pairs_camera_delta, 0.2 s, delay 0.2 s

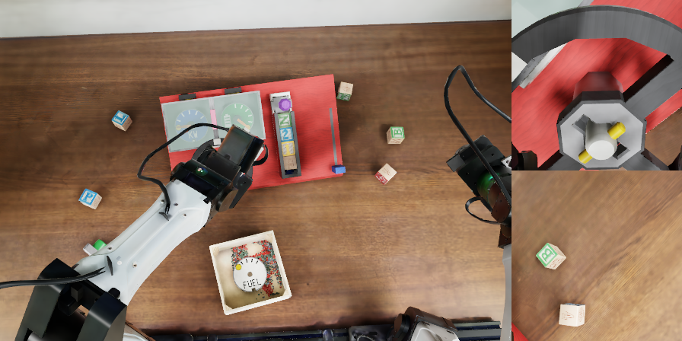R 379 0 714, 19 -25 95, 69 72 5, 88. L -69 5 840, -8 -14 99, 80 58 15, 67. Camera 895, 1 -36 -93

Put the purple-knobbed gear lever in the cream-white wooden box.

R: position x=+0 y=+0 z=+0 rotation rx=+0.1 ry=+0.1 rz=+0.1 grip=+1 | L: position x=+1 y=+0 z=-4 rotation rx=+0.6 ry=-0.3 rz=+0.1 grip=+1
